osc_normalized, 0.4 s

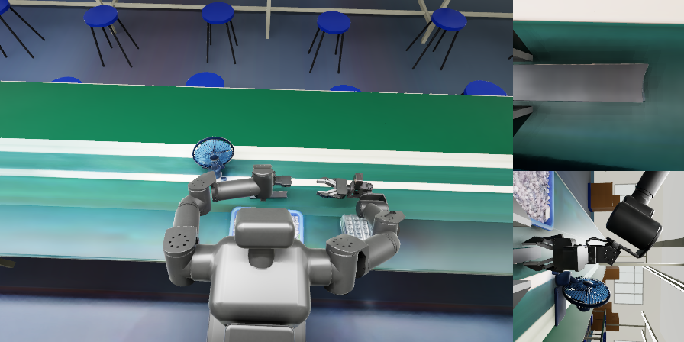R 418 -260 145, 5 100 0, 100 -5 0, 52. L 426 -5 20, 1 -1 -100, -100 -5 -1, 44. Camera -159 9 1306, 49 2 -87, 4 -100 1

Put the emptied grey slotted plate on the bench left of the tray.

[0.000, 0.000, 0.000, 0.000, 0.000, 0.000, 0.02, 0.010, -0.091, 0.051, 0.000, 0.000, 0.000, 0.15]
